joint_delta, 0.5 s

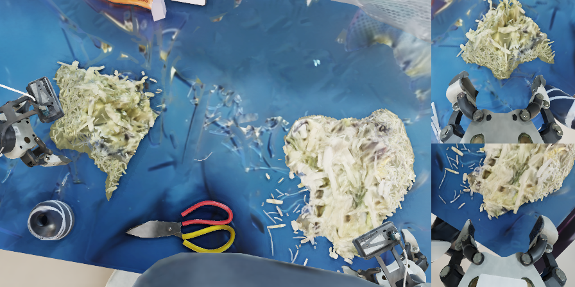R joints -91 2 32 -130 -36 22 8, 216 -267 56, 47 31 -83, 60 -80 4, 120. L joints 98 -20 -74 -101 49 -31 -21, 339 348 77, 36 -43 -83, -80 -59 -4, 120. Camera 194 20 1053, 17 3 -99, 16 -99 0

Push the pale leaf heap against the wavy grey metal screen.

R522374503596444472557501 L500500500500500500500501
